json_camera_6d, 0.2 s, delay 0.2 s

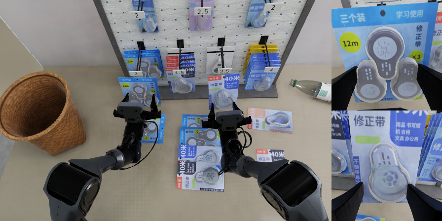R 204 -16 886, 0 -79 62, 99 -10 -12, 66. L -90 -46 889, 10 -82 57, 99 3 -13, 88. Camera 927, -11 -48 -87
{"right": {"position": [0.204, -0.016, 0.886], "rotation": [-0.152, -0.612, -0.776, 0.988, -0.096, -0.119], "gripper": 0.066}, "left": {"position": [-0.090, -0.046, 0.889], "rotation": [-0.092, -0.578, -0.811, 0.991, 0.027, -0.131], "gripper": 0.088}}

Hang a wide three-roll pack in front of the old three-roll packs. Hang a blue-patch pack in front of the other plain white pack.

{"right": {"position": [0.205, -0.028, 0.906], "rotation": [-0.145, -0.607, -0.781, 0.989, -0.081, -0.121], "gripper": 0.025}, "left": {"position": [-0.088, -0.059, 0.906], "rotation": [-0.091, -0.580, -0.810, 0.992, 0.020, -0.126], "gripper": 0.049}}
